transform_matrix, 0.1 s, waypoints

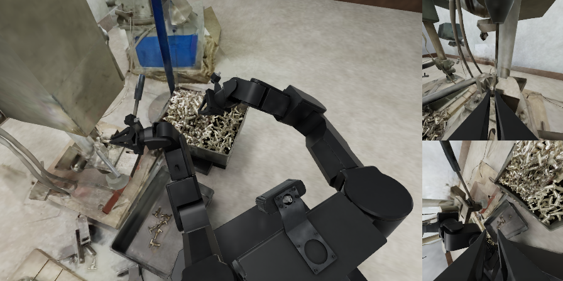R 509 -31 567, 41 56 -72, -7 -77 -64, 19. L 538 281 561, 36 93 -5, 93 -36 -1, 8. Camera 40 187 1146, 49 -27 -83, -48 -88 0
right matrix: 0.910 -0.068 0.410 0.509 -0.311 -0.766 0.563 -0.031 0.276 -0.639 -0.718 0.567; gripper: 0.019
left matrix: 0.025 0.932 0.362 0.538 0.049 -0.363 0.930 0.281 0.998 -0.006 -0.055 0.561; gripper: 0.008

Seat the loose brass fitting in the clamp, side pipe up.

right matrix: 0.912 -0.064 0.405 0.509 -0.304 -0.770 0.562 -0.031 0.275 -0.635 -0.722 0.567; gripper: 0.020
left matrix: 0.045 0.928 0.369 0.538 0.048 -0.371 0.927 0.281 0.998 -0.024 -0.062 0.557; gripper: 0.020
